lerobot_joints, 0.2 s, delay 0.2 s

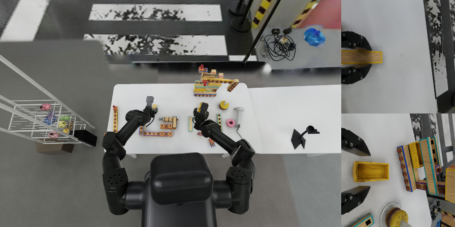R joints -36 -31 63 -77 -83 5 -55, 571 -228 64, 67 -23 -71, -33 -94 -1, 69. L joints -49 25 -64 -58 70 32 21, 608 160 35, 57 -12 -81, -20 -98 0, 30. Camera 47 22 1337, 37 0 -93, -2 -100 -1
{"right_j1.pos": -36.4, "right_j2.pos": -31.5, "right_j3.pos": 62.8, "right_j4.pos": -77.2, "right_j5.pos": -82.6, "right_j6.pos": 4.9, "right_j7.pos": -55.1, "right_grip.pos": 65, "left_j1.pos": -48.9, "left_j2.pos": 25.3, "left_j3.pos": -64.2, "left_j4.pos": -58.5, "left_j5.pos": 70.2, "left_j6.pos": 31.9, "left_j7.pos": 21.3, "left_grip.pos": 29}

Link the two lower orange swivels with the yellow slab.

{"right_j1.pos": -36.4, "right_j2.pos": -31.5, "right_j3.pos": 62.8, "right_j4.pos": -77.2, "right_j5.pos": -82.6, "right_j6.pos": 4.9, "right_j7.pos": -55.1, "right_grip.pos": 66, "left_j1.pos": -42.9, "left_j2.pos": 32.3, "left_j3.pos": -60.7, "left_j4.pos": -78.1, "left_j5.pos": 76.8, "left_j6.pos": 34.1, "left_j7.pos": 35.7, "left_grip.pos": 0}
